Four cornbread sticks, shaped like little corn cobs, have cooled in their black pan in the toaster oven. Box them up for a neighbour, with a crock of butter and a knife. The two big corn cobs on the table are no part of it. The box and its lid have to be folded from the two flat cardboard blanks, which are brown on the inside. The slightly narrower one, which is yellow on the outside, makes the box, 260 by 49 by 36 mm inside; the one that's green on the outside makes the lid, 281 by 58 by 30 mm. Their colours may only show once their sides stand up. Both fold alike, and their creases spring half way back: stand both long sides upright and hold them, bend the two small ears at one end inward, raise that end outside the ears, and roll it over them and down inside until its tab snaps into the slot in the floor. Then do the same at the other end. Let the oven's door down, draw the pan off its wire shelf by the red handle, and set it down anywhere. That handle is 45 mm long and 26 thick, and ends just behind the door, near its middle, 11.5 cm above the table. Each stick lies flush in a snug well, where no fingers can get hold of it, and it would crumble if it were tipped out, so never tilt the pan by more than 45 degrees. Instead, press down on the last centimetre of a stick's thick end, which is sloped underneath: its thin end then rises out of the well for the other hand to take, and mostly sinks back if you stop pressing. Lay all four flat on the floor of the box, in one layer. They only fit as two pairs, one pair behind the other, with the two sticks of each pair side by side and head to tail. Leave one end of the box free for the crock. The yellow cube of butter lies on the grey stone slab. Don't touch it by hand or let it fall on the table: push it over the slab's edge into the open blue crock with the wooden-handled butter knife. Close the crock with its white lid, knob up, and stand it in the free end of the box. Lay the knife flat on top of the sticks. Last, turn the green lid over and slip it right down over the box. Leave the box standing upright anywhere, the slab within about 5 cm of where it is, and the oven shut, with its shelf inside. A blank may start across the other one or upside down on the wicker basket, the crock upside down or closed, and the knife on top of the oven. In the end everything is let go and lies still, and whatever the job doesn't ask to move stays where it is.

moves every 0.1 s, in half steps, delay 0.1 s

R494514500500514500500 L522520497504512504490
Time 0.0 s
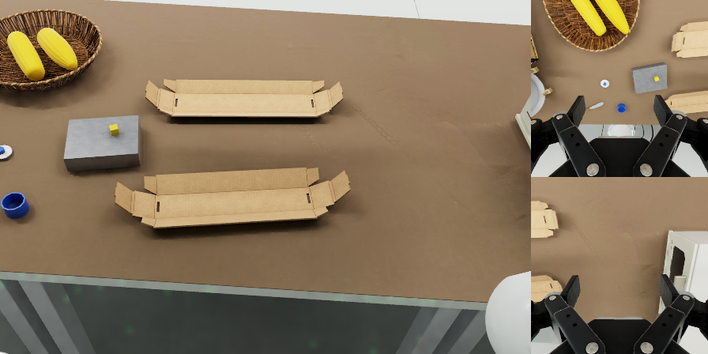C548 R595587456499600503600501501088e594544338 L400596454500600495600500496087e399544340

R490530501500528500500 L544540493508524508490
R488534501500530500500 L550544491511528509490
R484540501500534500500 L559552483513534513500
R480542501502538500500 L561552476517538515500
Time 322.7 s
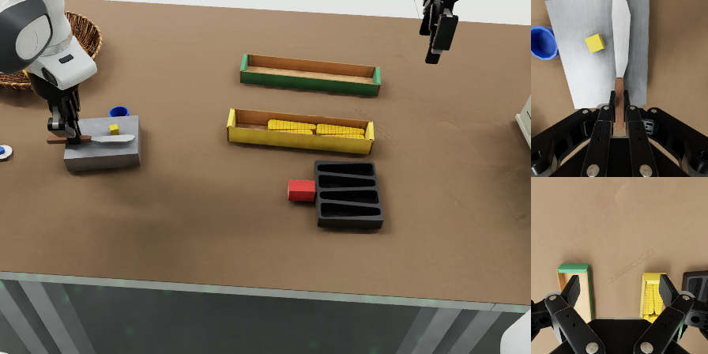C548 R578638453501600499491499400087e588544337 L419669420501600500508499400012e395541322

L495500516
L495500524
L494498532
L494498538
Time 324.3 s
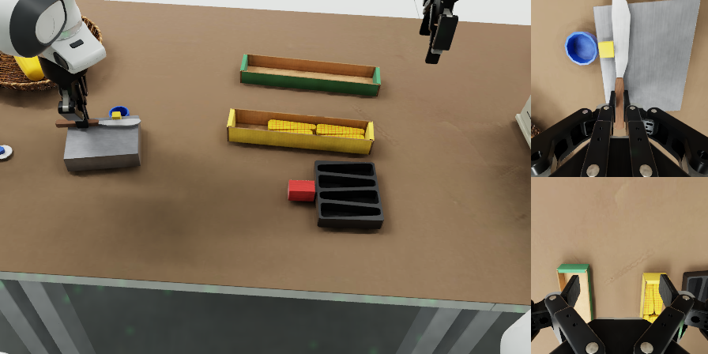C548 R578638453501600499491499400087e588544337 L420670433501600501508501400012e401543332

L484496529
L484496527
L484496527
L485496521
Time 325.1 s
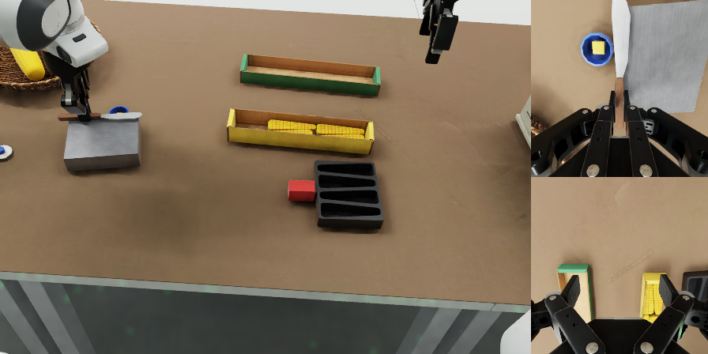C548 R578638453501600499491499400087e588544337 L420670437500600501508501400012e403543336

L484494507
L484494507
L484494507
L484494505
L490496503
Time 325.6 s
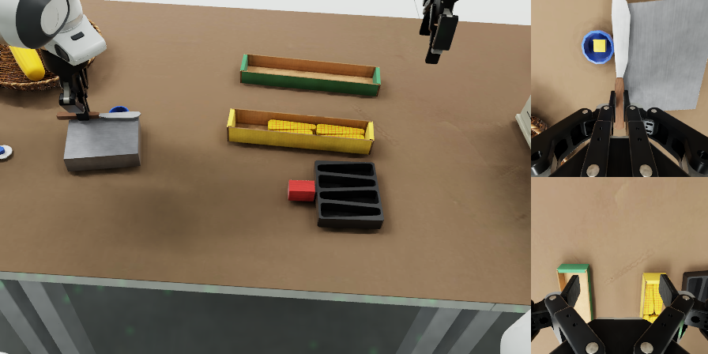C548 R578638453501600499491499400087e588544337 L419670438500600501507501400012e403543336

L496498500
hold
hold
hold
L500474496
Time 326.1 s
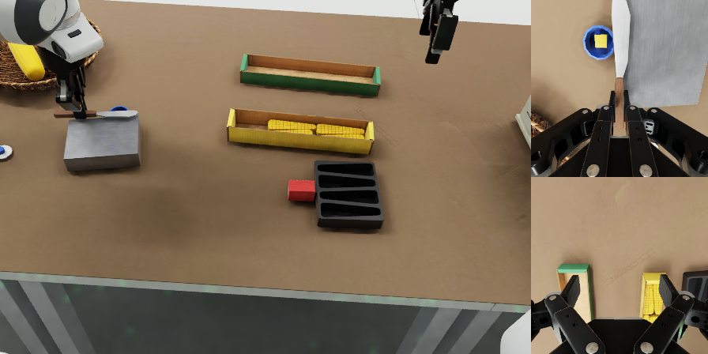C548 R578638453501600499491499400087e588544337 L418669438500600500507500400012e403544336

L502448496
L522428495
L541412490
L569430488502504500490
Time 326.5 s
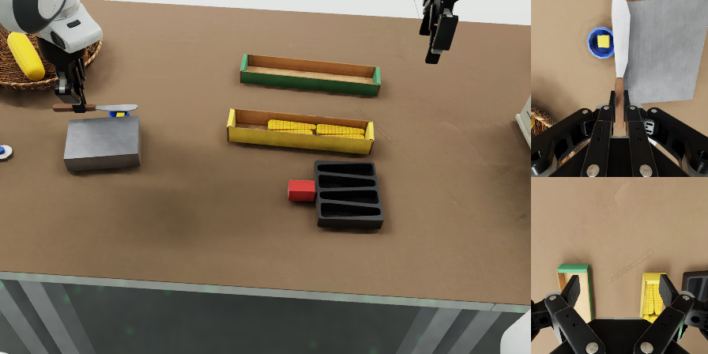C548 R578638453501600499491499400087e588544337 L418664439500600498506498400012e402543335

L587454487
L597478486502502502490
L576492490
L576498492
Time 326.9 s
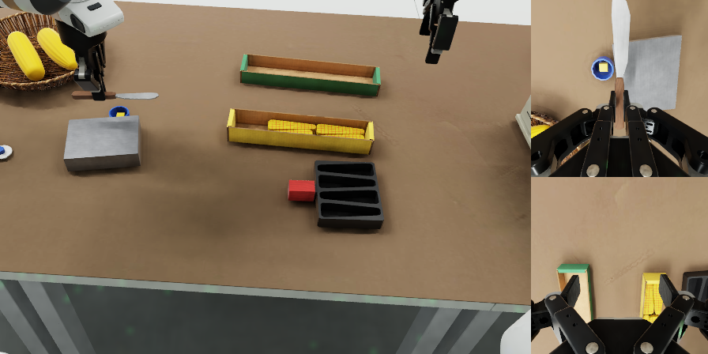C548 R578638453501600499491499400087e588544337 L430657437501600499503499400012e402543332

L578500498502498502490
L588500501
L574500502500498502490
L578502502
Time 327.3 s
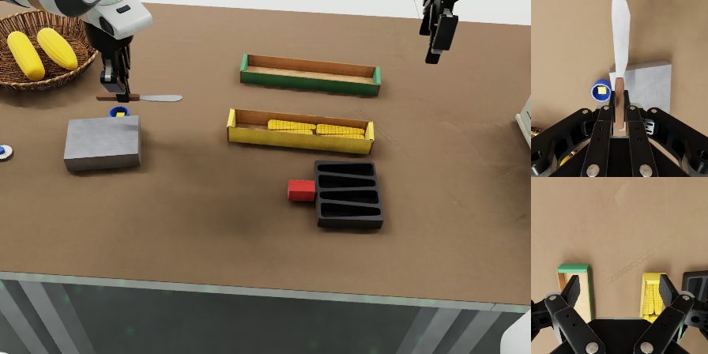C548 R578638453501600499491499400087e588544337 L442657436501600500501500400012e405543333

L582502503500498502490
L592500503
L574500502500498502490
L578500502
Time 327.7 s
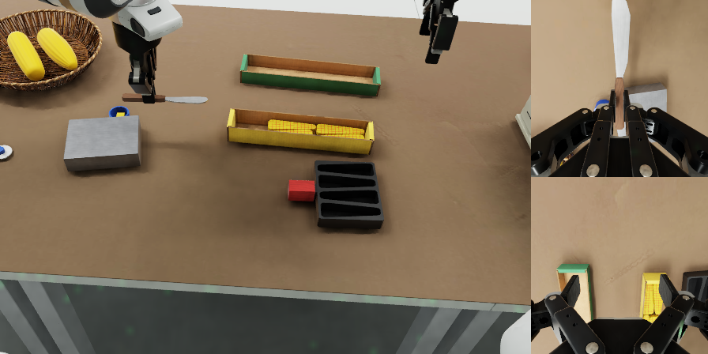C548 R578638453501600499491499400087e588544337 L453657436501600499499499400012e409544336

L582500503500498502490
L592500505502498502490
L576500504
L580502503500498502490
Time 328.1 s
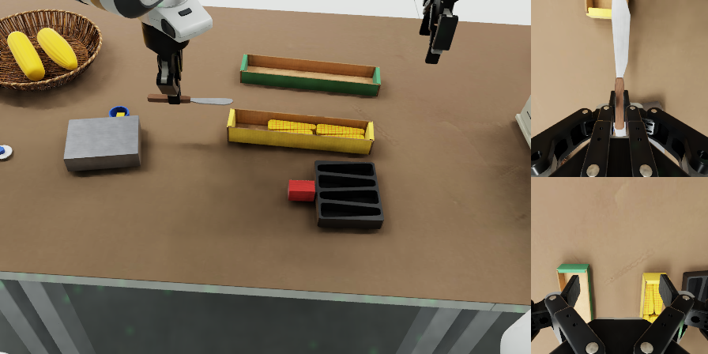C548 R578638453501600499491499400087e588544337 L465657436501600500497500400012e413545339

L582500503
L592500505500498502490
L576500504
L580500503502498502490
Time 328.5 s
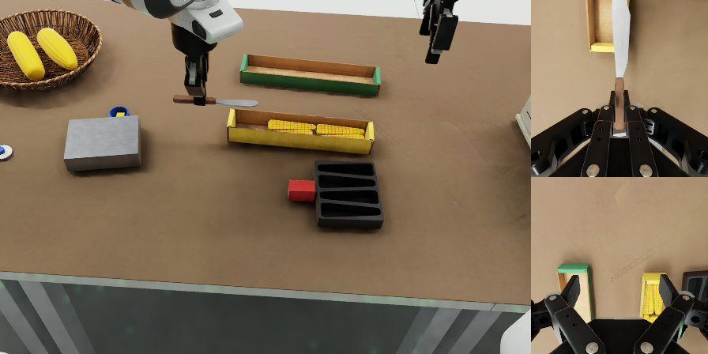C548 R578638453501600499491499400087e588544337 L476657436501600499495499400012e417547341

L584500505
L594498505500498500490
L576500506
L580500505500498502490
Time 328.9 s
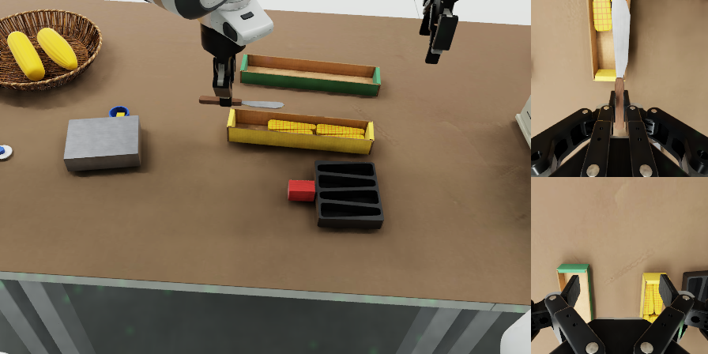C548 R578638453501600499491499400087e588544337 L488657436501600499493499400012e422550344

L585502507
L597500506502498502490
L578500506
L580500505
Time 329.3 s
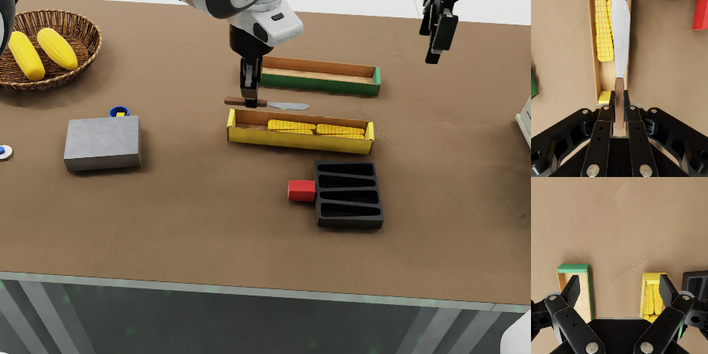C548 R578638453501600499491499400087e588544337 L500657436501600499491499400012e427553348

L581500507502498502490
L583498509
L577498510
L565510510
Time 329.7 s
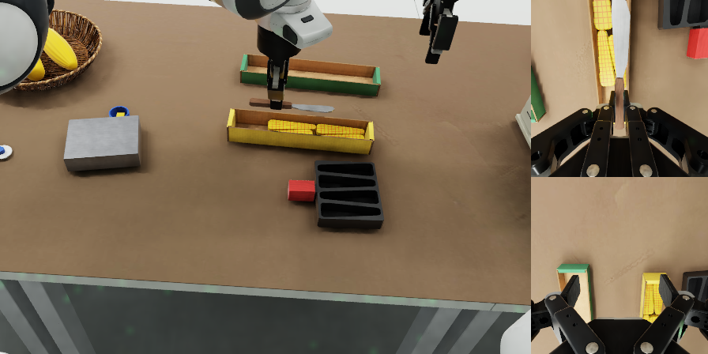C548 R578638453501600499491499400087e588544337 L511657435501600498490499401012e433557351

L551518511
L539522512502496502490
L531520510
L527516508
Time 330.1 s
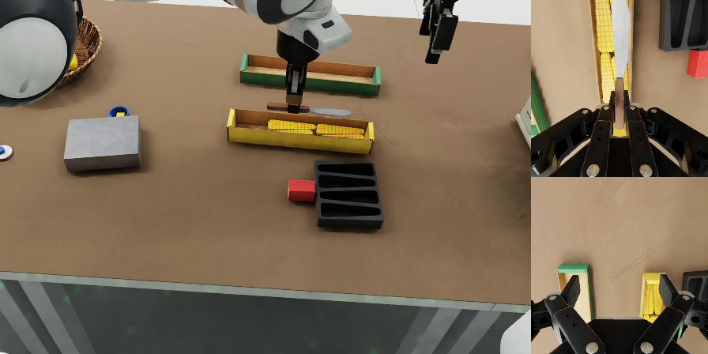C548 R578638453501600499491499400087e588544337 L518659436501600498489498401012e437561353

L524512507504496502490
L522508505504496502490
L522508503504496502490
L522508505504496502490
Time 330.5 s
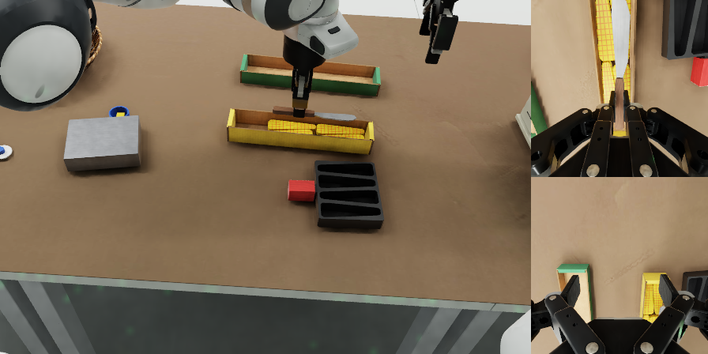C548 R578638453501600499491499400087e588544337 L521662436501600498488498401012e439563355

L516506505504494502490
L512504505504494502490
L508500506504494502490
L506498506504494502490
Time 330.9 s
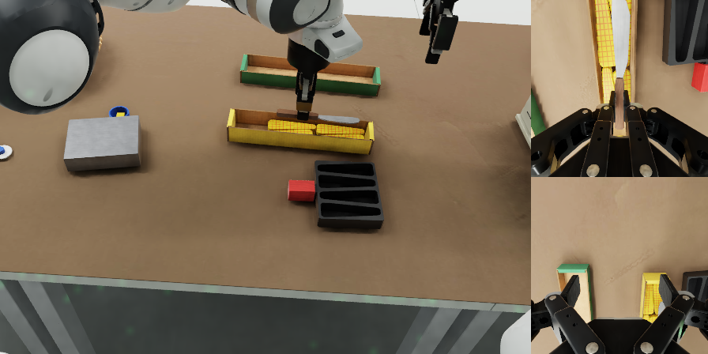C548 R578638453501600499491499400087e588544337 L522663436501600498488498401012e440565355

L506496504504494502490
L504496504504494502490
L504496504504496502490
L504496504504496502490
L504496504504496502490
L504496504504496502490
L504496502504496502490
L502498504504496502490
hold
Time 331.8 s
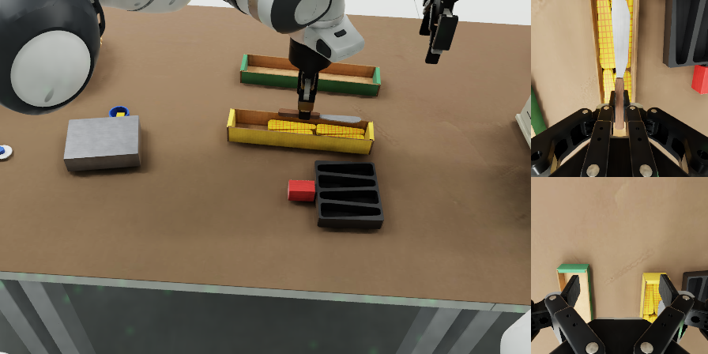C548 R578638453501600499491499400087e588544337 L523663436501600498489498401012e440565356

L498500504
L498500504
L498500504
L498500504
L496510506
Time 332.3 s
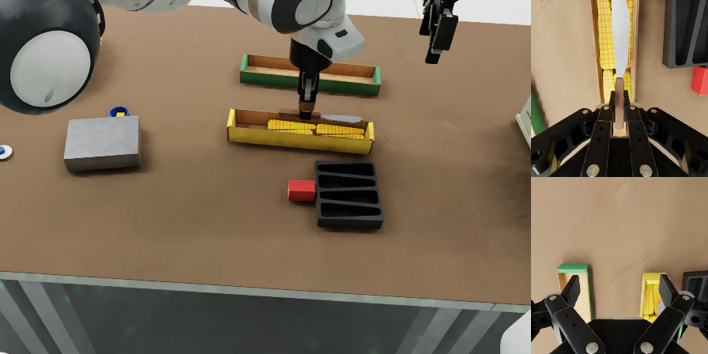C548 R578638453501600499491499400087e588544337 L523663436501600498490498401012e440565356

L494522506
L494532506
L496540506
L498540506
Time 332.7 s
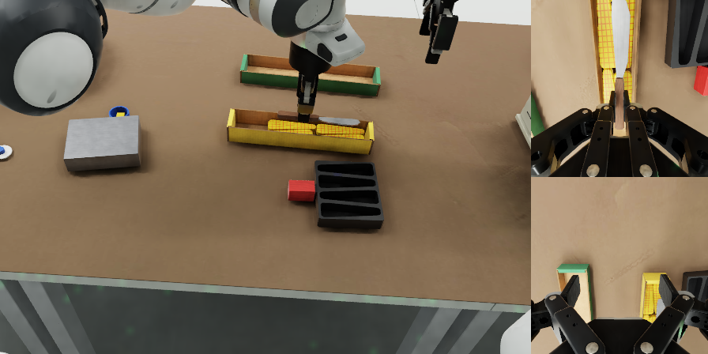C548 R578638453501600499491499400087e588544337 L523665436500600498490498401012e441566356

L498540506
L498532504
L496524502
L496518502
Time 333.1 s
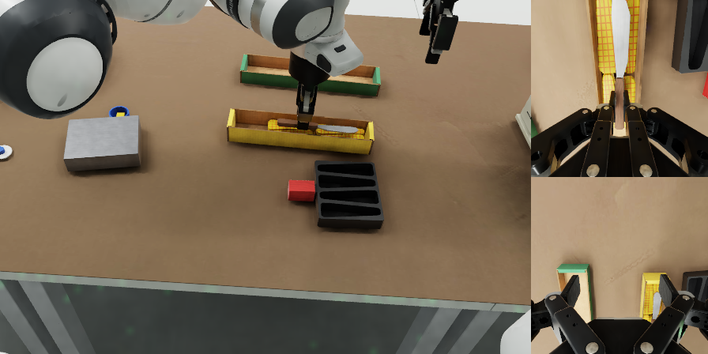C548 R578638453501600499491499400087e588544337 L523671437499600498490498401012e442568357

L496516502
L496512500
L494508500
L494506500504500498514
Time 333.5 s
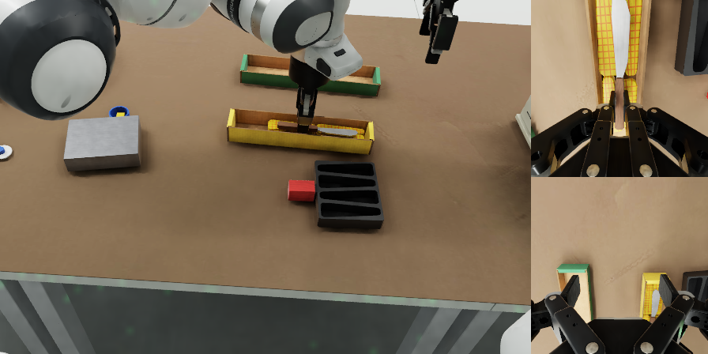C548 R578638453501600499491499400087e588544337 L523672437499600498490498401012e443568358

L494504500504500498509
L494504500504500498509
L496504498
L496504498
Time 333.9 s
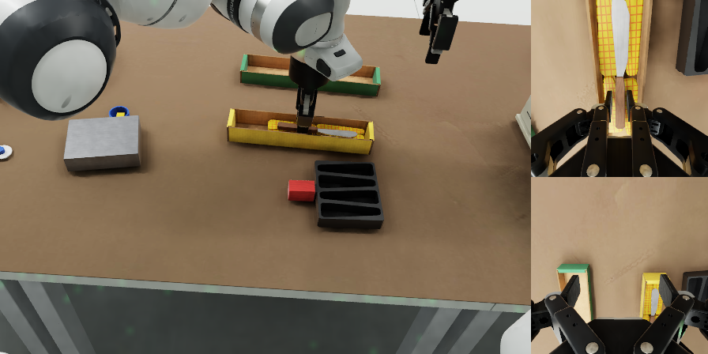C548 R578638453501600499491499400087e588544337 L523672437499600499490499401021e443568358

L494504496
L494502496
L494500496
L494500496
L494500496
L494500496
L494488496
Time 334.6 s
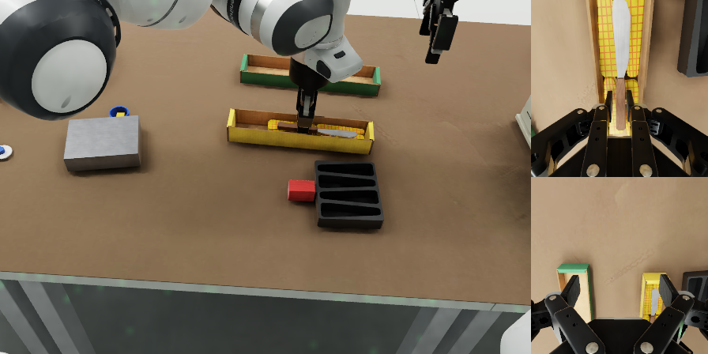C548 R578638453501600499491499400087e588544337 L523673437500600500490500401020e443568358

L492476496
L492456494
L492436494
L473404492
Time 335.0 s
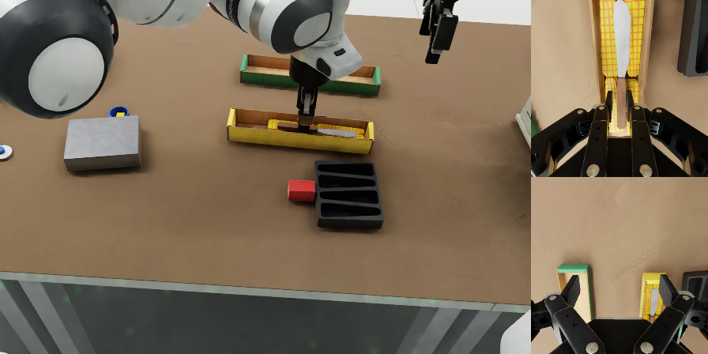C548 R578638453501600499491499400087e588544337 L524671438501600500490501400020e442567357

L453380487
L425400484496498502500
L403428480
L388464474496498502500
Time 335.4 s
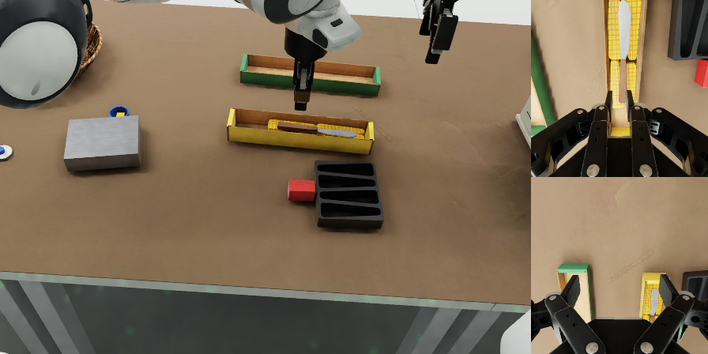C548 R578638453501600499491499400087e588544337 L519657439501600502492502400020e437562354

L408486471
L408496471
L410496473498502500500
L400496474500500500500
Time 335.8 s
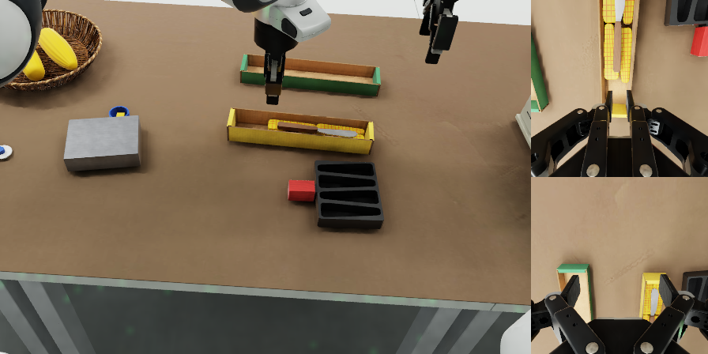C548 R578638453501600499491499400087e588544337 L506655437500600500495500400020e430556350

L417492479
L413490479500500498507
L407490479500500498507
L399490480500500498507
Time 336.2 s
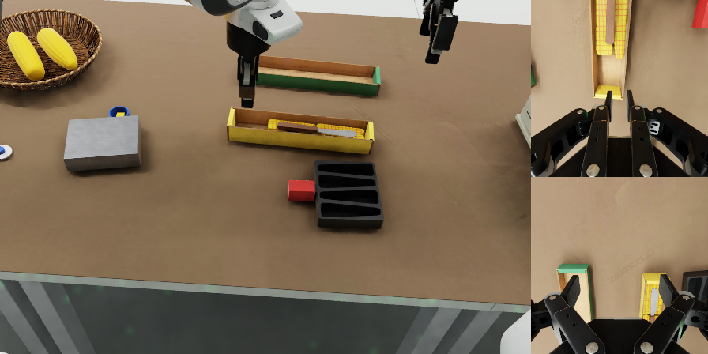C548 R578638453501600499491499400087e588544337 L495655435499600499497499400024e424551346

L415490485
L413490483
L411490481502500496500
L403492482
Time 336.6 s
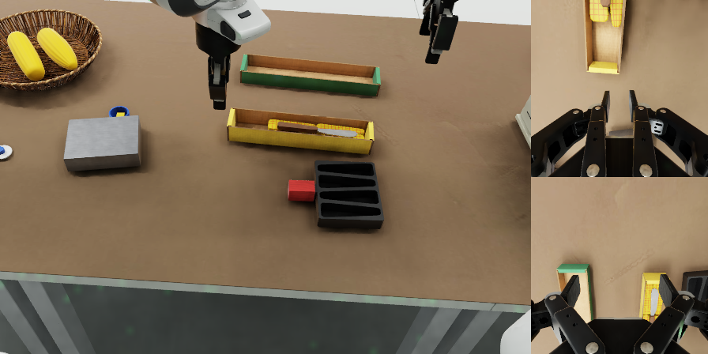C548 R578638453501600499491499400087e588544337 L482655434499600499499499400028e418548342

L419492483
L417490483502500496500
L413490483
L405490481502500498500
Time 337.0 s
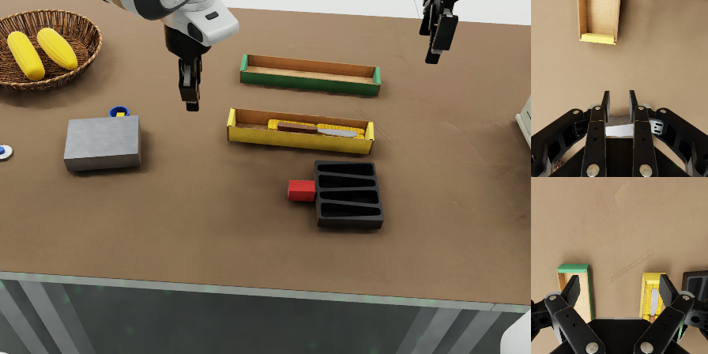C548 R578638453501600499491499400087e588544337 L471655432499600499501499400028e413545338

L421490484
L417490485502500498500
L415490485
L405490483500500496500
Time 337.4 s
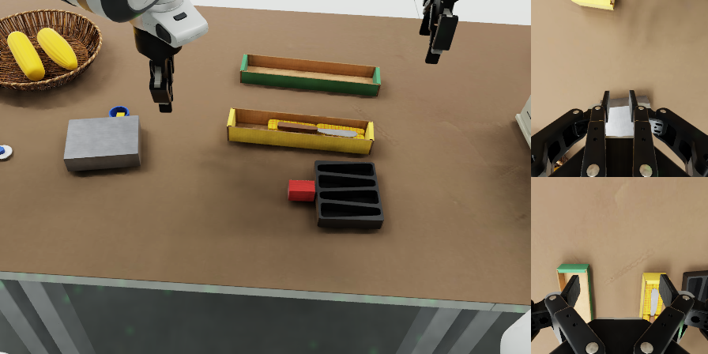C548 R578638453500600499491499400087e588544337 L459655431499600499503500400028e408543333

L421490486
L419490487502500496500
L417490485
L407490483502500496500
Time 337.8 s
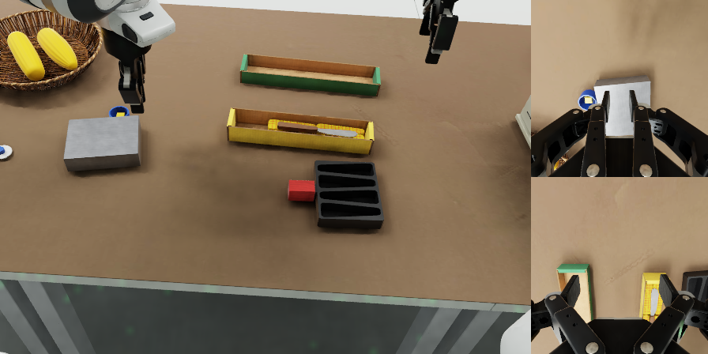C548 R578638453500600499491499400087e588544337 L447655429499600499505499400028e404542329

L425490486
L421490486502500496500
L419490487
L409492485502500496500
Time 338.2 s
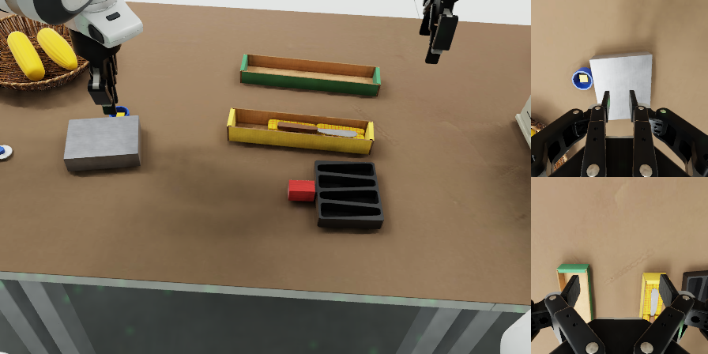C548 R578638453500600499491499400087e588544337 L435655428499600499507499400028e400541325

L425492488
L423490486502500496500
L419490487
L409492485502500496500
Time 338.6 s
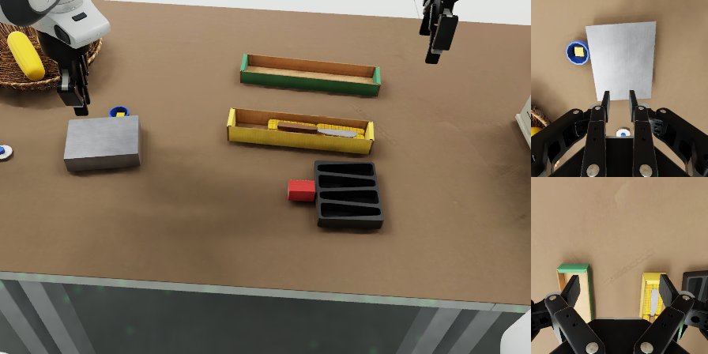C548 R578638453500600499491499400087e588544337 L423655426499600499509499400028e397541321

L427492488
L423492486502500496500
L421492486
L411492487502500496500
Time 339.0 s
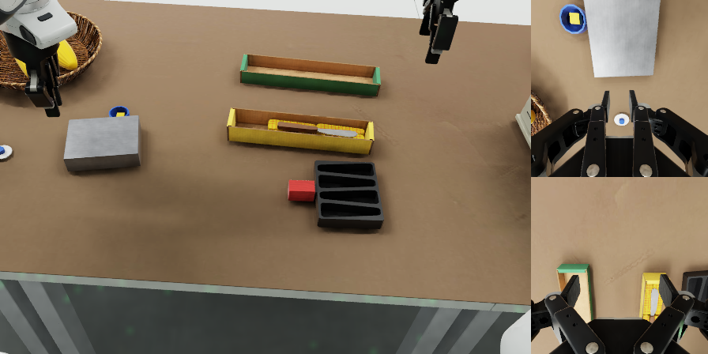C548 R578638453500600499491499400087e588544337 L411655425499600499512499401028e394541318

L429492490
L425492488504500496500
L423494488504500496500
L417494489
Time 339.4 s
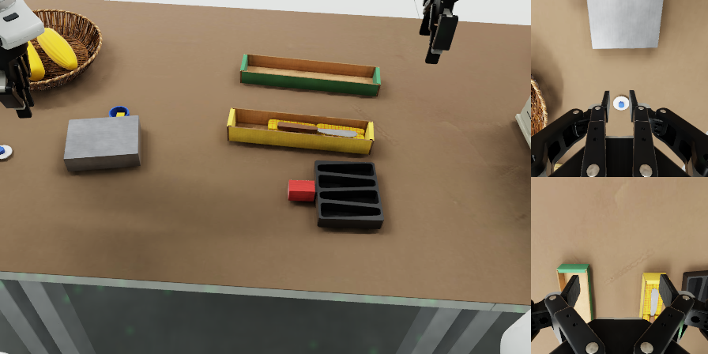C548 R578638453500600499491499400087e588544337 L399655424499600499514499401028e392541315

L427494490502500496500
L445508491
L466520494
L478528495
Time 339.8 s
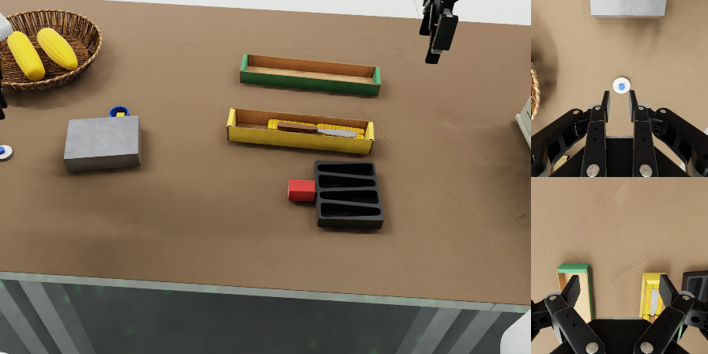C548 R578638453500600499491499400087e588544337 L389656422499600499516499401028e391541314

L482530499
L482528501
L480524503
L480522505
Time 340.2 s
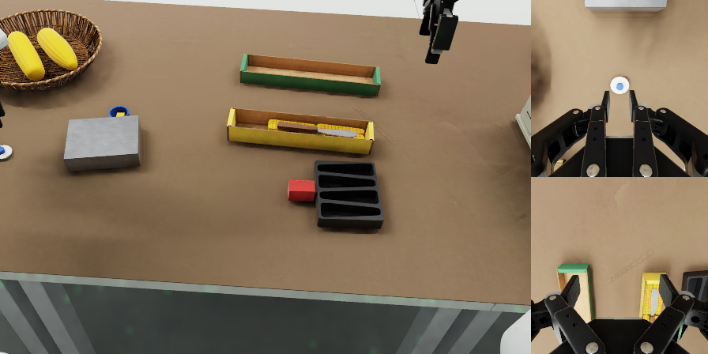C548 R578638453500600499491499400087e588544337 L387659421500600500516500401028e390541314

L480520505
L480520507
L482518507
L484514507
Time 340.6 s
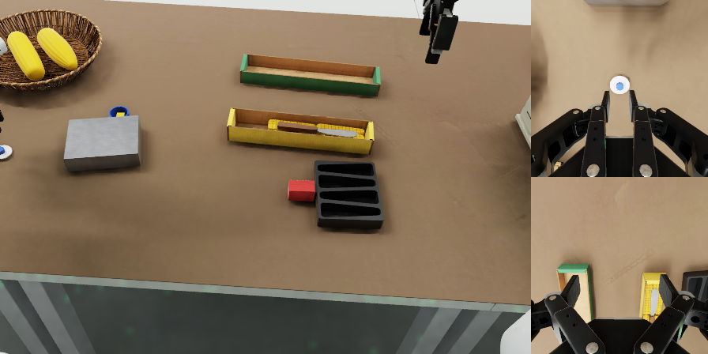C548 R578638453500600499491499400087e588544337 L386662421500600500515500401028e391541315

L486508507
L488504507
L490502507
L490502507
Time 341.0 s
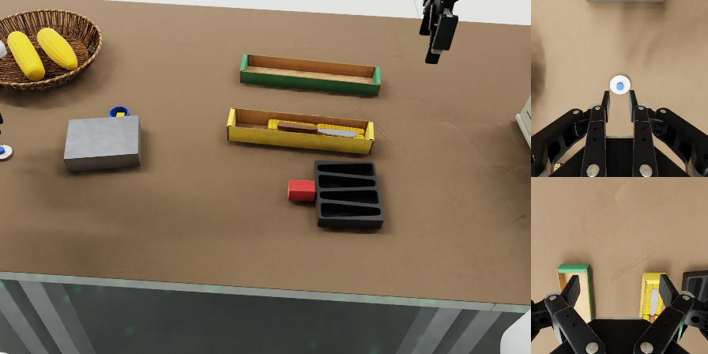C548 R578638453500600499491499400087e588544337 L385663421500600499515500401028e391541316

L490502507
L490502507
L490502507
L492502506
L496500504
L500500506
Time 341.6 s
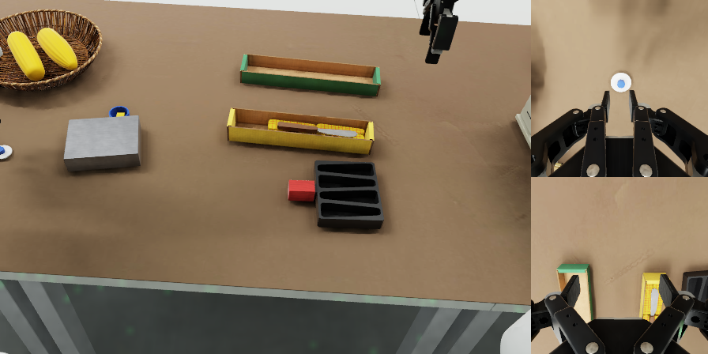C548 R578638453500600499491499400087e588544337 L384664421500600500514500401028e391541317

L504498506
L506498506
L506498506
L506498506
L506498506
L506496504
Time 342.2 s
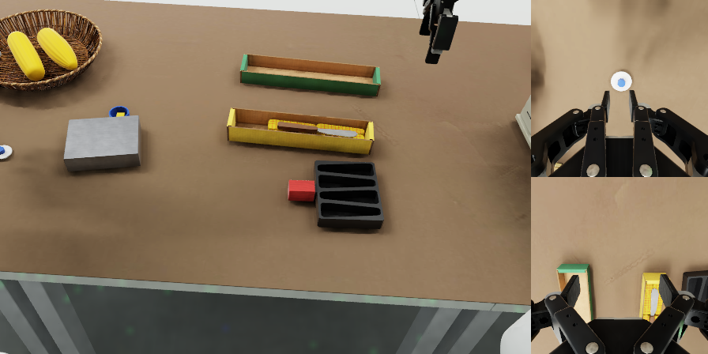C548 R578638453500600499491499400087e588544337 L384664421500600500514500401028e391541317

L504496504
L502498504
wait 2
L504518502
L506536502
L508542500500496500500
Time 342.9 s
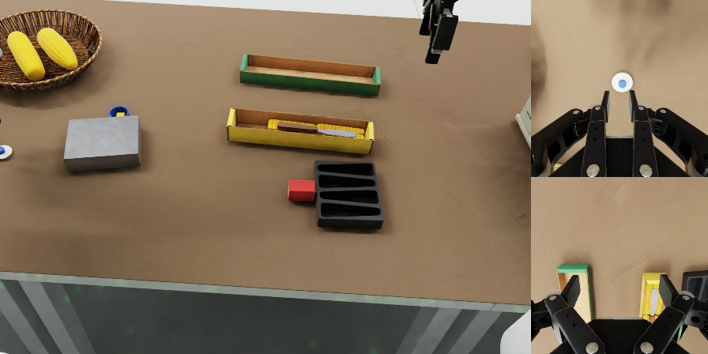C548 R578638453500600499491499400087e588544337 L384664422500600500514500401028e391541318

L506548496
L506544494
L506538494
L506532492
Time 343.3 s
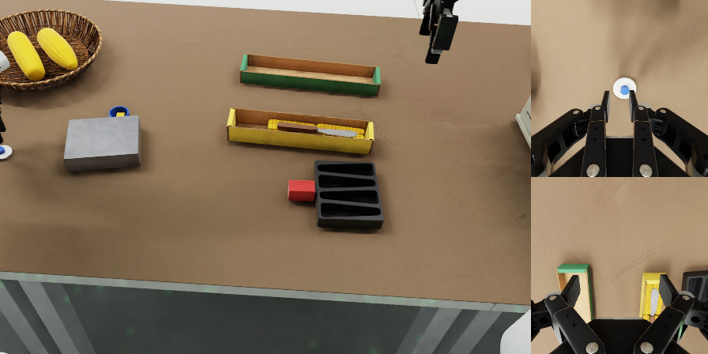C548 R578638453500600499491499400087e588544337 L384670422499600500514500401028e392541323

L506524492
L508520492
L508520492
L508520492
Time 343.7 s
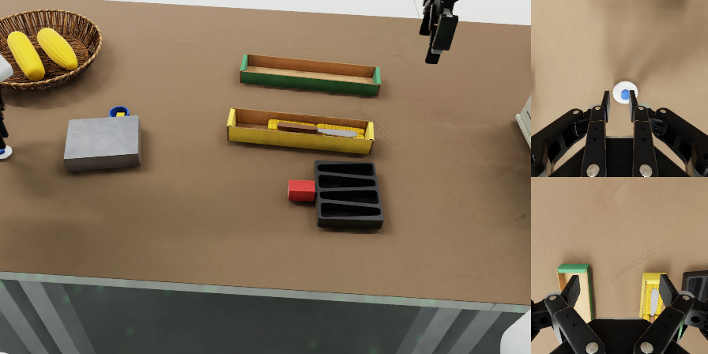C548 R578638453500600499491499400087e588544337 L384674422499600500515500401028e393541325

L508522492
L506518492
L506512492
L505510490
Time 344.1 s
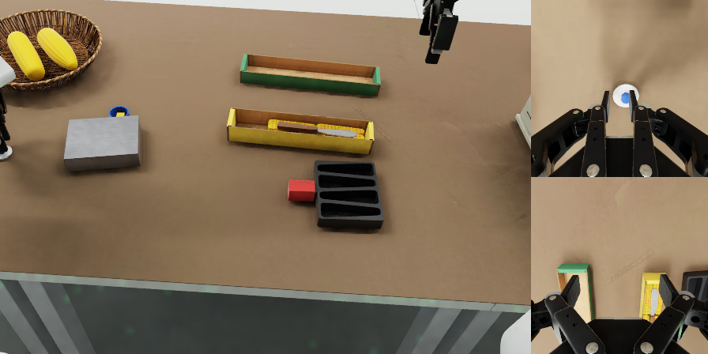C548 R578638453500600499491499400087e588544337 L384675423499600500515500401028e393542327

L505510490
L505510490500500498472
L505510490500500498472
L505510490500500498473
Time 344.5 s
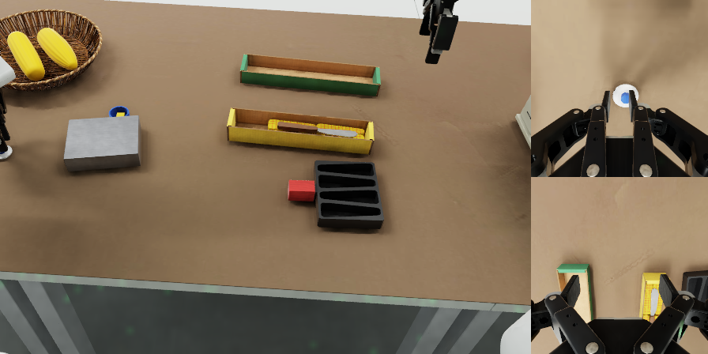C548 R578638453500600499491499400087e588544337 L384675423499600500515500401019e393542327

L505512490500500498489
L505512490
L505512490
L505510490
L505510490
L505510490
L505510490
L505510490
L505510490
L505510490
L505510490
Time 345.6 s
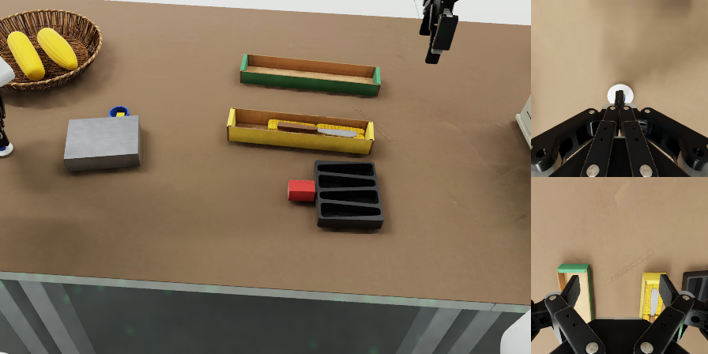C548 R578638453500600499491499400087e588544337 L384675423499600500515500401000e393542327

L505510490
L505510490
L505510490
L505510490
L505510490
L505510490
L505510490
L505510490
L505510490
L505510488
L504502492
L504494494
L502484496
L502476498
L502472498498500498520
L502468498498500498520
L502466498498500498539
L502464496498500498526
